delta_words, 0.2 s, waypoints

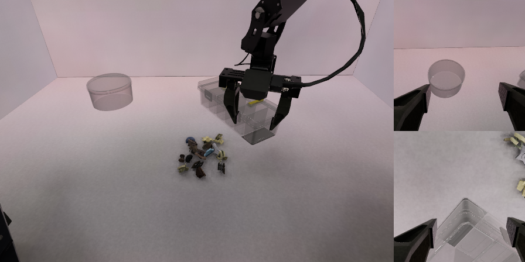R 118 270 415, 0 100 0, -94 0 34, 69. L -254 2 373, 13 42 90, 99 -9 -10, 69. Camera 337, -1 59 81, 100 1 0

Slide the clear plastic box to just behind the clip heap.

R right 5 down 4 away 39 ccw 3 tipright 1 L right 0 tipaway 0
